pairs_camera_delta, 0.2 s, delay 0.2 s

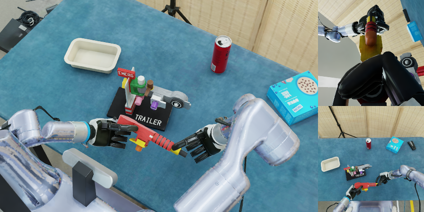R 44 115 1091, -99 0 14, 14 7 99, 33, tips -24 93 114, -43 118 139, -31 76 72, -48 78 65, -63 79 55. L -60 63 1114, 94 -26 -20, 21 -1 98, 31, tips 10 94 116, 31 118 140, 28 79 84, 44 75 72, 59 76 62. Camera 1135, 0 -55 -83

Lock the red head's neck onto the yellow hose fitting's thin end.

R: position x=+4 y=+0 z=+0 rotation rx=+0.1 ry=+0.2 rz=-0.3 grip=+8 thumb thumb_x=+0 thumb_y=+0 thumb_z=+0 index index_x=+0 index_y=-1 index_z=+0 | L: position x=+0 y=+0 z=+0 grip=-31 thumb thumb_x=+0 thumb_y=+0 thumb_z=+1 index index_x=+0 index_y=-1 index_z=+0 little little_x=+0 little_y=+0 little_z=+0
